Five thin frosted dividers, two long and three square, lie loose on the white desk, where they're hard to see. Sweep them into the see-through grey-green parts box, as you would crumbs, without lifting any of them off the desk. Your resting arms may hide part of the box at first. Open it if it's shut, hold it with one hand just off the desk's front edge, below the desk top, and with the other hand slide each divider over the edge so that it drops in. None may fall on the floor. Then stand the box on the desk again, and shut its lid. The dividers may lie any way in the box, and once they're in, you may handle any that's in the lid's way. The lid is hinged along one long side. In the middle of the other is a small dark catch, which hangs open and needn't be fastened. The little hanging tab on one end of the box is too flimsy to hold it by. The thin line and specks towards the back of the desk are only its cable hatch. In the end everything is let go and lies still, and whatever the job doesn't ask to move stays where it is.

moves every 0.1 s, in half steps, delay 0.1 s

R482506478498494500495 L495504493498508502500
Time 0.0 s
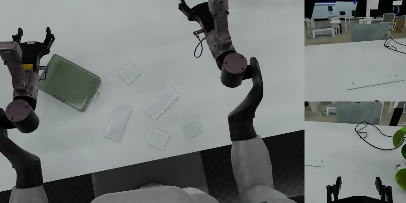C580 R530745369468526591594501533071e568741231 L420749345496529596600500504071e427740202

R463510457498488498495 L490508486495516503500
R455516447498484498492 L481512480493518505500
R457516445498484498494 L483514481493518503500
R459516446496486497492 L483512481493518503500
R457514447496486497495e525494474 L483512481493518505500
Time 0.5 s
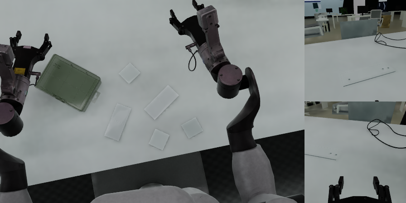C580 R520748357457528586590500544060e571741225 L418751341512533594599502487071e419737200

R455514447498484498492e527494476 L481512480495516505500
R457516445499484496494 L483510483495516503500
R457516445496484497492 L483512481493518503500
R455514445496484497495 L483510483495518505500
R457516445498484498492 L481506484495518505495
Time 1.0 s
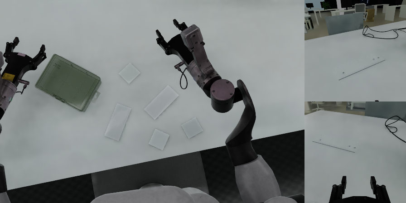C580 R510751345448530580583499555050e575740219 L415754336525538589596504472071e410732198

R455516445498484498494 L483508485495518503495
R457516447496486497492 L483508485495518503500
R455514447498486498495 L487510483493518503500
R457514445498484498492 L487508483495518505500
R458514443496484497494 L487508483495518505500
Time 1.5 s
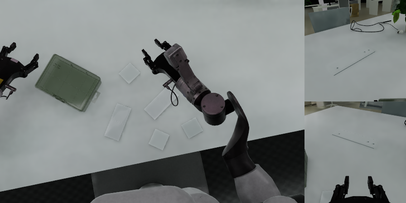C580 R497755330437533570574499567037e577738214 L412756331540544581589505454067e401726199

R457514445498484498492 L485510483493518503500
R455514445498484498495 L484508485495518503500
R457514447496484497492 L484508485495518503500
R455514445496484497494 L484510485493518505500
R457514445498486498492 L484508485495518505500
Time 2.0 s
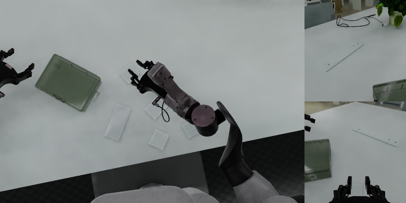C580 R487758318429535561565499576027e579737212 L409758326550549571580504441067e395721202

R455514445498484498495 L484506485495520503500
R455514445498484498492 L485510483493518503495
R457514447498486498495 L484508487495518505495
R457514445496484497492 L486508485495518505500
R457514445496484497495 L484506485495518503500
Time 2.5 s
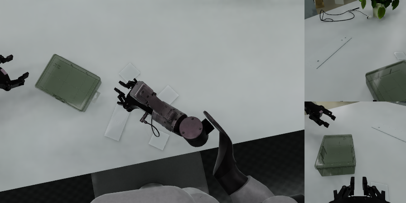C580 R475762303422538550553499585015e580737211 L406761321561554557567503426062e391716208

R460514452498486498494 L486508485495516503500e481472525
R465512459498488500500 L488506490495514503500e480470521
R472508466498490500500 L488506490495512503500
R485502483 L492502497
R486502485500496500500 L496502497500504502500
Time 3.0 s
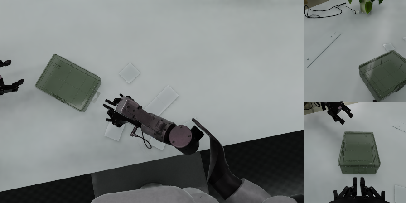C580 R468764294418540542546500589008e580737211 L403762318566557549558501419062e388711213

R484504485500496500500 L497504495500506502500e488478510
R485504483500496500500 L497502495498506500500e486474512
R488502488500496500500 L491504494497506504500
R490500488 L496502497
R490500490500496500500 L496502497500504500500
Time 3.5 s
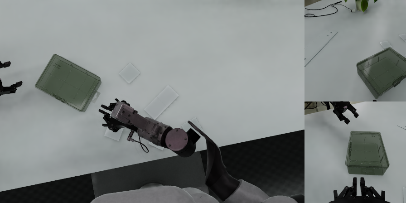C580 R464765290417540539542500591008e579737211 L402763317568558545554501416062e386708215

R490502488 L499502496498506500500
R490502490498496498500 L498502498e490480508
R493502495 Le489480504
L494504497
hold
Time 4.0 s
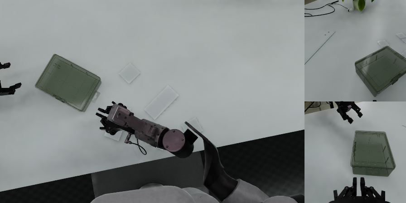C580 R463766288417541537540501591008e578738212 L402764316569559542552500415062e386706216

hold
hold
R496502501 L503502505
R491506504 L509506506
R493506505 L509506506
R493506505 L511508504
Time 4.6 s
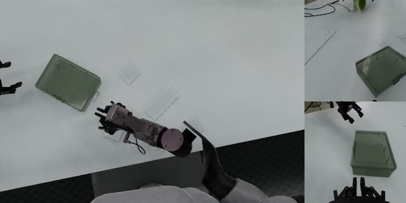C580 R462767289416541536540501592008e577738213 L403764317569559543552501415062e386706217

R491508506 L511508506e495488507
R491506504 L509506504e493484507
R493504505 L504508501
R491506506 L509508506
R493506507 L509506506
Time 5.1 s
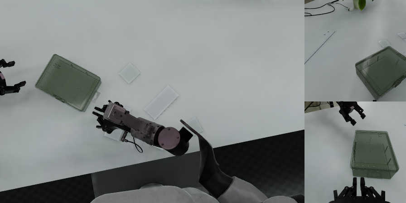C580 R459768290416541536540501592008e576739214 L405766318569559543552500415062e385704218

R493506507 L511506506
R491506506 L511508506
R493504505 L509508504e497490508
R493504507502502502500 L509508504e496488509
R490504508 L506510503499502504500
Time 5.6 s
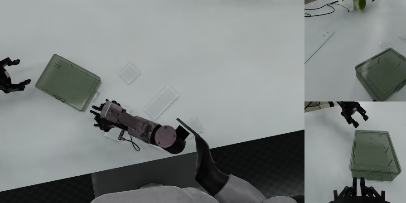C580 R458770291416541536540501592008e574740215 L407767319569558543552500415062e385704219

R491504504 L508506503
R491502506 L511506506
R488502508 L513508506
R491500506 L511506504
R497498504 L510506502
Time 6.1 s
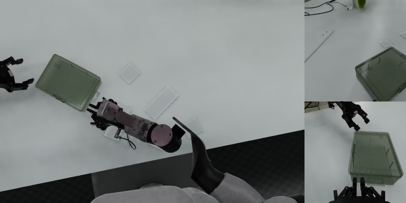C580 R455771292416540537541501591008e572740216 L409769320569559542552501414062e386704221

L512508502
Re508500512 L512508500e497492506
R495500503e505500515 L509506498e495488505
R493502505
R491502506
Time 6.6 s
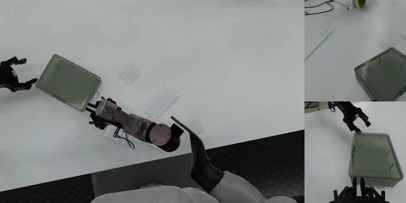C580 R454771293416540537541500591008e571740218 L411770321569559542552501415062e385703221

R489500506
R489498506
R487498506
R500500500 L500500500
R500500500 L500500500500500500500
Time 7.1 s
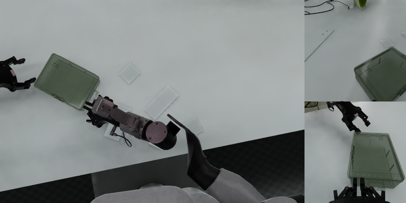C580 R452771294417541537541500591007e570741219 L410770321568560543552501415061e385703221

hold
hold
hold
hold
R498496502 L502500498
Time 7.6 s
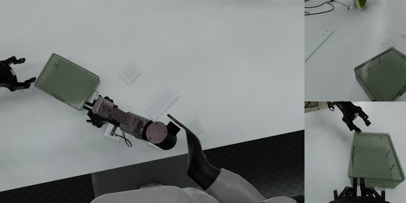C580 R452771294416540537541500591007e570741219 L410770321568559543552502415061e385703221

R498496502496500501500 L502498498496500501500
R498486502486500508500 L504490499486500508500
R498476502479500512500 L506480501477502512500
R501470506475500514500 L508472503475502514500
R501468506473500515500 L509472508475502514500
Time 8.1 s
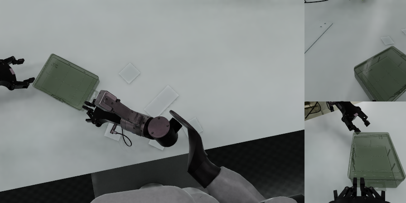C580 R452769294414540532540514591007e569741220 L410768320563569535553494416061e384700223

R502466511472502517500e497502514 L510470510473502513500
R502466511472502517500e499502516 L512470512473502515500e506464554
R506470513475500514500 L514470515473502513500e511460559
R506470513473500515500 L512472514473502513500
R505468517472502517500 L513474517473502515500
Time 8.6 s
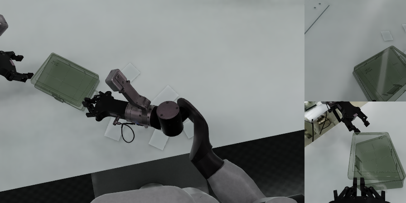C580 R453761295408534521536546582007e567741222 L410762322552585513556478420061e386691236

R505472517473502515500 L513474517473502515500
R504482511484500509500e499500514 L512482512484502507500
R499488506e508500514 L505488507495504503500
L504498499
L506498499
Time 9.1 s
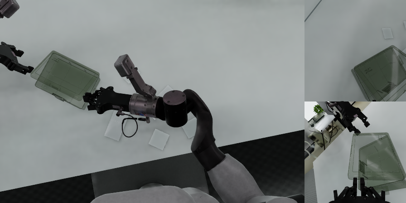C580 R454758298406530518532558575007e566742224 L411759324546589502557472422061e390683246

L506498499
L506498499
L506498501
L506498501
R507500495504500499500 L498500500506494499489
R514502490509500496500 L490504500511490498489
R510512488518500489500 L486512487516482499488
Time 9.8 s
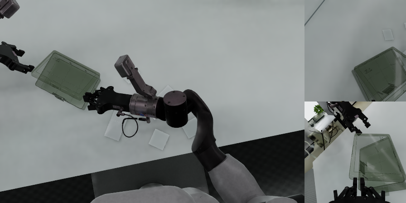C580 R455757297406530519533555577007e567741224 L411759324547588506559475423052e388684241

R504518489525498486500 L487518481522474500494
R498518487527498485500e529496507 L491520472523472498493
R500518490528498483500 L493520472523474498495e464502406
R498516487530496483500 L493520470523474498492e474498412
R499514492529498485500 L493522470522474500495
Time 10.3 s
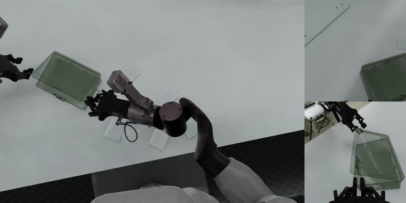C580 R455761295410536526538531587007e572741224 L410762322543583534575488434042e380686223

R498516489527498485500 L510520467522474500495
R498516489527498485500 L526516468523474498500
R494510491525498486500 L544518470519480495500
R492510497518500489500 L539520477514482499500
R492504497511498494500 L530514483506492499500
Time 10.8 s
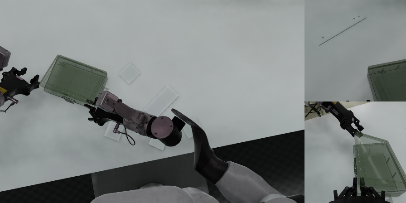C580 R455765294416541536540502592007e575740225 L413766317529572563590502456036e376685206

R482498501 L535520488
R473492505 L537524497499504494500
R470488507 L543528498499504492500
R476484500 L549522491498506491500
R476482496 L555522488496508491500
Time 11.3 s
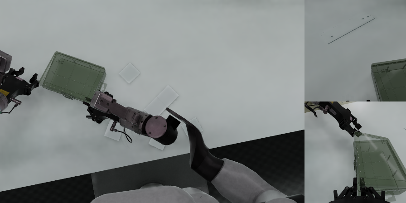C580 R453767297417543537540499592006e573741228 L410769318525571566591505459036e377686206

R472482495 L557522488496510491500
R470482497501498506500 L561524489496510491500
R468480496501498506500 L565524488496510489500
R469480494499496506500 L572526487496512487500
R471480491499494506500 L574524483494514487500
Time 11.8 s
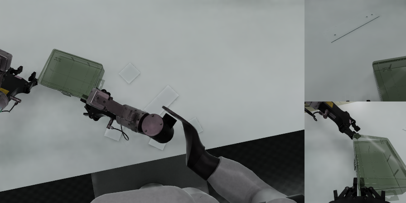C580 R451767299418543538541499591006e571741229 L408771321522571567592508461036e377688207

R474482487499494506500 L577522480492514486464
R489492494 L543510486495508493465
R496498497 L541510487495506493480
L522508492
L520508491
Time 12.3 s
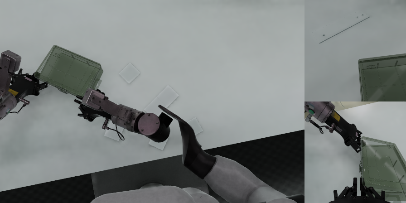C580 R447764297416541536539500592006e569741229 L416773319529571564590502457000e377689208

L520506491
L520506491
L520506491
L520506491
L520506491
L520506491
L520506491
L520506491
L520506491
R505510497 L512506492
R509520494 L504504491
R515524486 L494500491501510496514
R517522483 L481496494503514496509
R524508480 L465492500503518496521
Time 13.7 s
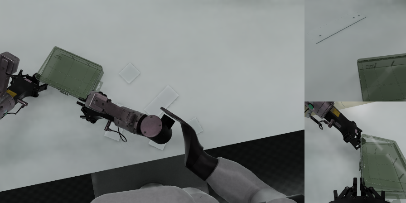C580 R449767296416540535539501592006e572741228 L416773317536570562587499450009e377689209

R533496478 L458488506507524495515
R540492495 L464484520509524496522
R543494512 L481486527507526497515
R534496527 L492484531507524497520
R523500529 L493486529507516497514
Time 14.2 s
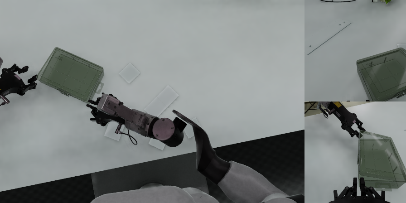C580 R457765295415540535539501592007e577739226 L412769320554565554572499430039e378690213

R515500529 L494488521505512497508
R512502525 L495492517504510499500
R509502516 L494494513504506501500
R507504507 L496494511502508498513
R504506501 L495492513502510498513
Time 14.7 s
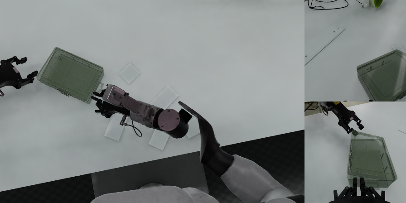C580 R459765300415540535539501592007e578739228 L412768323560562550565499424049e380692219

R502504500 L494490519504510499508
R502504500 L495490517504512499500
R504504501 L495492517504510499500
L495494513
L495498507
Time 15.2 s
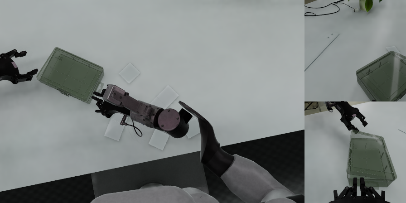C580 R459765300416541535539501592007e579739228 L412766326567559545557499418059e382694225

L495498503
L495498503
L495498503
L495500503
L496500501
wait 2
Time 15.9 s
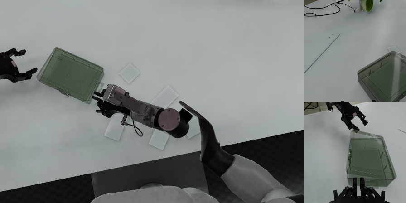C580 R460765300416541535539501592007e579739228 L412766327566559546557500418059e383694225

R494496499 L502500498
R490494498502498500500 L505498495
R492492499 L506498491
R496494501 L506500489
R496496499 L508502489
R496496499 L508500489
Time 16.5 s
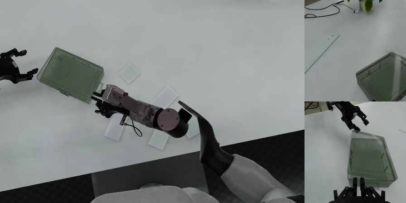C580 R459765300416541535538500592007e578739229 L413764326566559546557501418059e382693224

R493498503 L504502491
R489498506 L501504494
R487498506 L501504496
R485496505 L501504496
R487498506 L501504496
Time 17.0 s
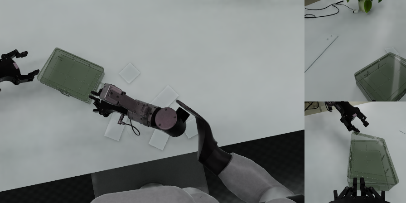C580 R457765301415541535538500593007e577739230 L414764325566559546557501418059e381693223

R487498506 L503504496
R500500500 L500500500500500500500
R500500500 L500500500
hold
hold
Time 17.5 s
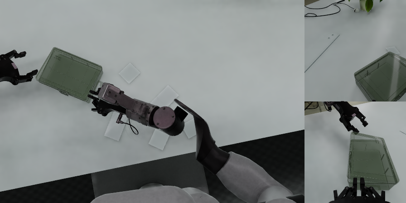C580 R456766301416541535538500592007e576740230 L413764325566559547557501418059e381693222

hold
hold
R498496502498500500500 L502500500498500502500
R496494501496500501500 L502498500
R497482506484500507500 L505486505485500505500
R501474508473500511500 L505480505472500511500
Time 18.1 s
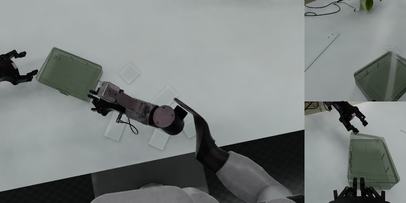C580 R456765301415541532537507592007e575740231 L412765324564564543558497419059e382692225

R503470515471502513500 L509470516471502513500
R505472515469502513500 L505470519471500515500
R507472516469502513500 L504472521471498515500
R509474520469502513500 L504472521471500513500
R509478520469500513500 L504474521471500513500
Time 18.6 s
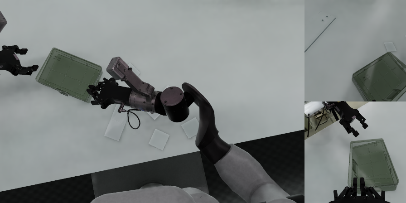C580 R457757304410538521535537586007e571741232 L415760327556580521558480421059e385687235

R508478522469500513500 L504476525471498513500
R505488515482502507500 L503484519484498509500
R503496507 L498492512
L492498501
L494498501
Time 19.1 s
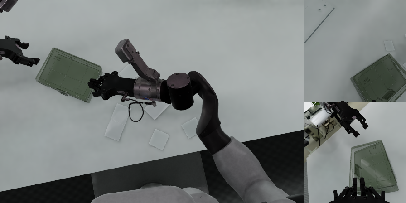C580 R458754307408535516533550580007e568741234 L416757329551585510560473424059e390684246

L496498501
L495498503
L496498501
hold
hold
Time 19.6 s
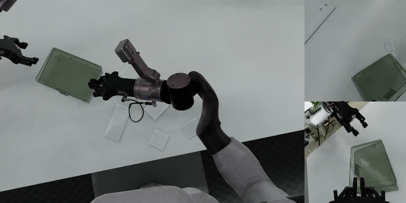C580 R458755306408535516533550580007e569741234 L415756330550586511561474425059e389685243

hold
R503512492509498496500 L493510495513500494500
R507524485520498491500 L485522491527502489500
R506532479522498490500 L479532480529500487500
R504532476520498491500 L484532479529500487500
R503520484511498494500 L493520484516500493500
R500518488509498494500 L497518485513498494500
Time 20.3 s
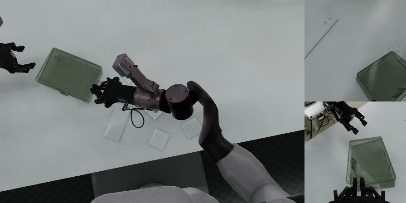C580 R459760303410538521535535587007e573740231 L411761328557577529558486420059e384688233

R499518492513498494500 L500514490520500491500
R498520487513498494500 L493522482518500493500
R499516492507498495500 L498514491509500496500
R499512494505498497500 L501510492507500495500
R499512496509498496500 L501508494513500494500
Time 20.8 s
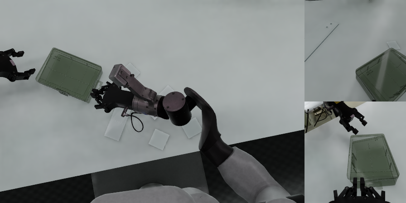C580 R458763301411539524535525590007e575740230 L411764326561569539558495418059e382691226

R497516493511498496500 L498514487513500494500
R497516493509498496500 L500514488511500494500
R499516494507500495500 L500512490511500496500
R499510496 L501508494507500497500
R501506496 L500504498
